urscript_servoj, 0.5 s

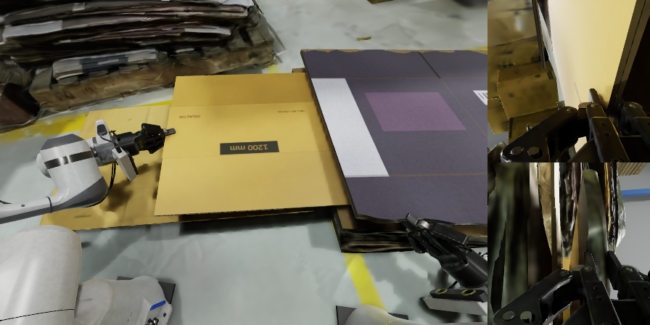R joints 24 -64 -127 -160 8 121 -45, 263 -372 139, 65 76 10, -1 -13 99, 18. L joints -71 -66 106 -149 -42 159 53, 493 315 133, 58 -78 -25, -5 27 -96, 16. Camera 72 -10 684, 51 10 -86, 11 -99 -5
servoj([0.4145, -1.1207, -2.2086, -2.7983, 0.1452, 2.1172, -0.7915]) # right
rq_move(203) # right
servoj([-1.2476, -1.1586, 1.8442, -2.5986, -0.7249, 2.7769, 0.9283]) # left
rq_move(209) # left

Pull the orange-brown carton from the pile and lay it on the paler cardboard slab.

servoj([0.4055, -1.1130, -2.2040, -2.8021, 0.1414, 2.1165, -0.7913]) # right
rq_move(255) # right
servoj([-1.2026, -1.0684, 1.9382, -2.4948, -0.6118, 2.5535, 0.8737]) # left
rq_move(255) # left
